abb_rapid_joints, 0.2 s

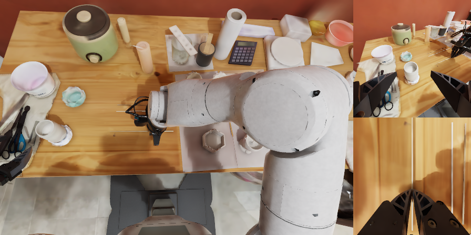R joints -145 94 121 -102 106 18 18, 346 34 13, 0 21 -98, 100 0 0, 2. L joints 130 -63 -167 -129 -16 49 -83, 257 405 192, 75 -32 -58, -41 -91 -2, 90. Camera 146 1 721, 34 -7 -94, -3 -100 7
T_ROB_R: MoveAbsJ [-145.0,94.3,121.0,-101.7,105.8,18.5,18.0], vmax, fine, tool0;
T_ROB_R: g_MoveTo 1.8;
T_ROB_L: MoveAbsJ [129.9,-62.9,-167.0,-129.5,-15.6,48.9,-83.0], vmax, fine, tool0;
T_ROB_L: g_MoveTo 89.8;

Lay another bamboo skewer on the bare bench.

T_ROB_R: MoveAbsJ [-145.1,94.2,120.9,-101.9,105.8,18.4,17.7], vmax, fine, tool0;
T_ROB_R: g_MoveTo 14.9;
